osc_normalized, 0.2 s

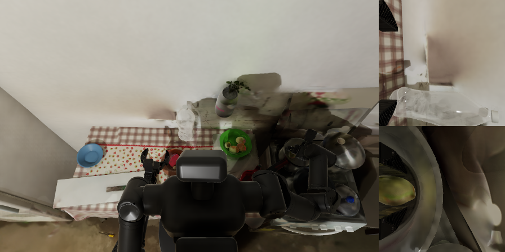R 368 -614 96, 35 -21 -91, -51 -86 1, 56. L 375 220 178, 95 -14 -27, -14 -99 1, 105. Camera -155 39 1399, 49 -1 -87, -2 -100 -1

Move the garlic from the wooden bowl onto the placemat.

[-0.005, 0.004, 0.056, 0.000, 0.004, -0.001, -0.09, -0.009, -0.011, -0.009, 0.000, 0.012, 0.001, -1.00]
